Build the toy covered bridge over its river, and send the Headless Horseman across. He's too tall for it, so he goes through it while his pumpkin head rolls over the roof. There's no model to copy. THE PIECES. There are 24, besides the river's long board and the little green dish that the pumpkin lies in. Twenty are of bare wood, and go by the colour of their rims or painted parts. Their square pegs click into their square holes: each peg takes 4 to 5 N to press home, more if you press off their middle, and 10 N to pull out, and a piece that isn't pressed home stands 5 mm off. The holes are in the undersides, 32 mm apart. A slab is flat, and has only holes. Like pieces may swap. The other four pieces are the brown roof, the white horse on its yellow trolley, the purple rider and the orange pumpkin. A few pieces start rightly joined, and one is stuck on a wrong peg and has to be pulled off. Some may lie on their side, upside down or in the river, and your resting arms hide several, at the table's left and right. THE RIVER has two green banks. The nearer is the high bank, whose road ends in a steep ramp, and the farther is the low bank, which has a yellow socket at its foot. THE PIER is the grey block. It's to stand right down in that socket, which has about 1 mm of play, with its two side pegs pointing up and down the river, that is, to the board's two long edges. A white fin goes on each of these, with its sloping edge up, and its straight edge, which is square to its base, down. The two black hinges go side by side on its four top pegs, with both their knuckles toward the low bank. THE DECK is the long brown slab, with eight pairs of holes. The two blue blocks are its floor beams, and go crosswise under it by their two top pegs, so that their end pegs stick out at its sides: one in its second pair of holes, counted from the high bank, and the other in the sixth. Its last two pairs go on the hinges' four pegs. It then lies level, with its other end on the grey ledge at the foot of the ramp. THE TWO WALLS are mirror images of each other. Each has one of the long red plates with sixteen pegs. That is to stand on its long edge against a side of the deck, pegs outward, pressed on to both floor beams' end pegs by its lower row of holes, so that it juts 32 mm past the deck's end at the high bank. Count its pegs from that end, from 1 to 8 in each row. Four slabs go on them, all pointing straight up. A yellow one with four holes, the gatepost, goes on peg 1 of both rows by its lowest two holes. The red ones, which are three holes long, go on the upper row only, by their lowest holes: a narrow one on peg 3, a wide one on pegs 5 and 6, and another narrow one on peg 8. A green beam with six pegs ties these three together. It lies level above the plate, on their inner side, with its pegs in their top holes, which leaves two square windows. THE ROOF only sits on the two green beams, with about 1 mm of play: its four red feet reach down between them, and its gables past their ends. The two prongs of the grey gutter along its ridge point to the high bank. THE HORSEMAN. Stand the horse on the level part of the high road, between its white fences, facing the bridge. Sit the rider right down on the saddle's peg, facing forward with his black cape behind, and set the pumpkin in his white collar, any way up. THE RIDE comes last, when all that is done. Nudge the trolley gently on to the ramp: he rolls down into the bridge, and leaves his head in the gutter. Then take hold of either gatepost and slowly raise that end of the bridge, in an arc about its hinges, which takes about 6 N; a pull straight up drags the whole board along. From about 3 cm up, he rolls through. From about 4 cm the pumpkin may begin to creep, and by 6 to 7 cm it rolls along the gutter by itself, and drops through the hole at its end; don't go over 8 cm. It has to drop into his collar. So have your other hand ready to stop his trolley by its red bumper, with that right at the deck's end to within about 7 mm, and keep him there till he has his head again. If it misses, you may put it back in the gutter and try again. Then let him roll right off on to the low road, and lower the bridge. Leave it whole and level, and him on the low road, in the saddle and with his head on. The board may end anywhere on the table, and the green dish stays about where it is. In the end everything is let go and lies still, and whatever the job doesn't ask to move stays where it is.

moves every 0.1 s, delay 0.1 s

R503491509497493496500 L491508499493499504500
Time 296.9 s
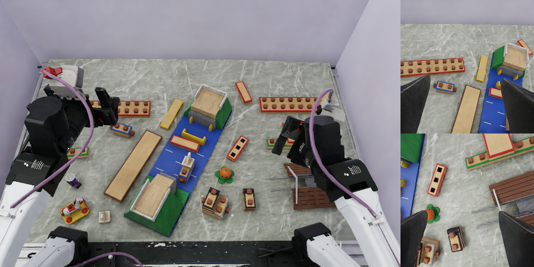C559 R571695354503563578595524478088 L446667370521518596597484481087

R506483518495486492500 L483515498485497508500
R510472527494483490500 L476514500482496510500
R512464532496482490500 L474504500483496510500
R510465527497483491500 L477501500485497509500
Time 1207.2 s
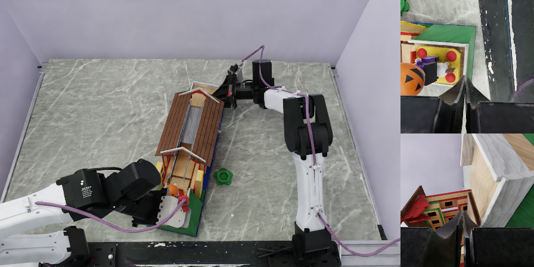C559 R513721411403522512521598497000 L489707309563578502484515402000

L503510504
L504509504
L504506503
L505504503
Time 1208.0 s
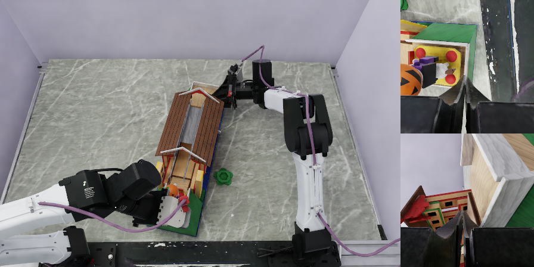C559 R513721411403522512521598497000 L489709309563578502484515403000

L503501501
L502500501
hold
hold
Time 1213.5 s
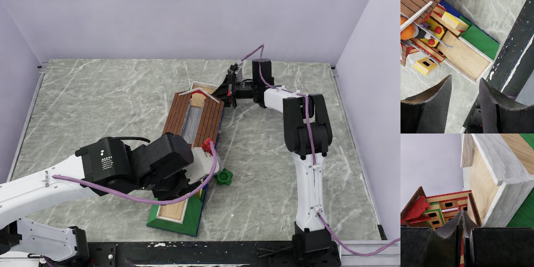C559 R513721411403522512522598497000 L498683321546582535544513411033

L506502517506468497500
L507501517507468495500
L508502518508469493500
L508502518510469492500
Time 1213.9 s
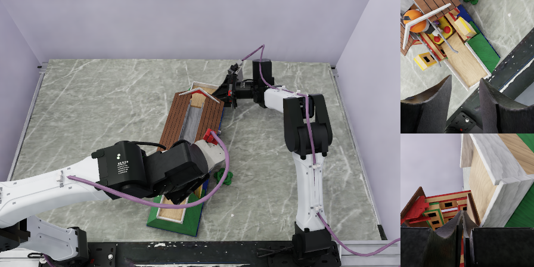C559 R513721411403522512522598497000 L500684323538578550566514427033

L510504518511470490500
L512505519512471488500
L514508519513471486500
L513513520514472485500
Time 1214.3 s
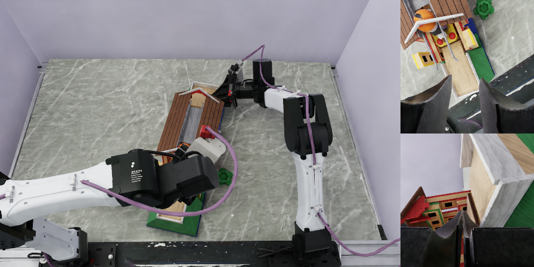C559 R513721411403522512522598497000 L503683325532570564584511446033

L512520518514473485500
L511524518515475485500
L511524517514478485500
L510523515514482486500
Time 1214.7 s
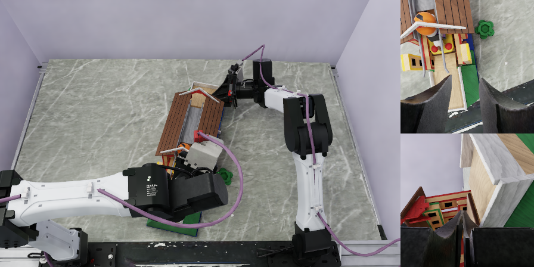C559 R513721411403522512522598497000 L507690327526560576594503466033

L508518513512486489500
L503516513509490494500
L500514513507492498500
L496515512506494501500
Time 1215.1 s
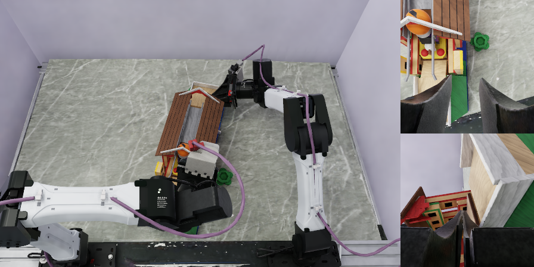C559 R513721411403522512522598497000 L509693328525552581596495474033

L494517512505495504500
L492519512505496505500
L492519513504496506500
L491519512504496506500
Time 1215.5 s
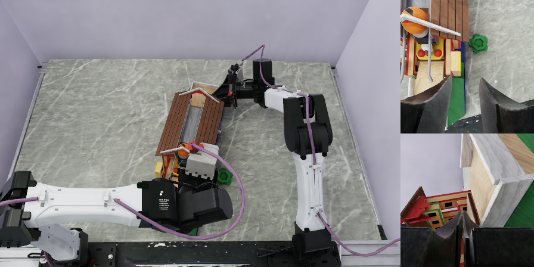C559 R513721411403522512522598497000 L509696328525552582597495474033

L492515512504496506500
L491513511504496506500
L491512511504496506500
L491512510504497506500
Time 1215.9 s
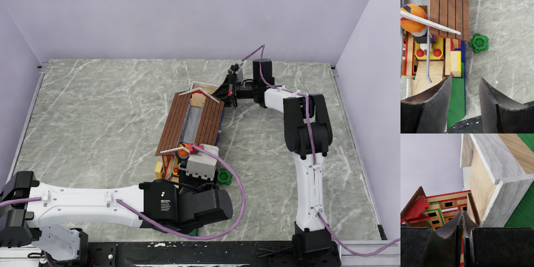C559 R513721411403522512522598497000 L510697329524552582597494475033

L491511510504497506500
L491512510504497506500
L492509509504497506500
L495505506503498504500
L497501503502499502500
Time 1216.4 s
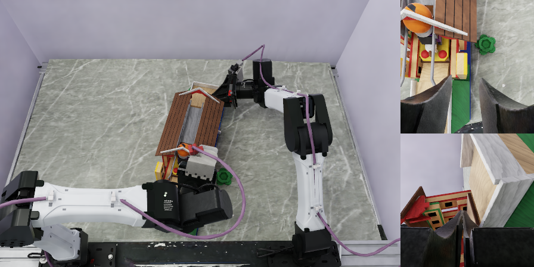C559 R513721411403522512522598497000 L508700331520551584597499477033

L498499502
hold
hold
hold
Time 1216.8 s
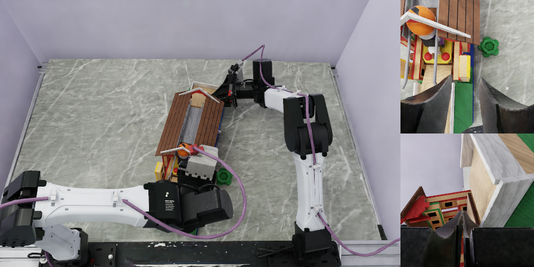C559 R513721411403522512522598497000 L507700332519550585598501478033

hold
L500505502
L500511504500501500500
L500516507
L502515507
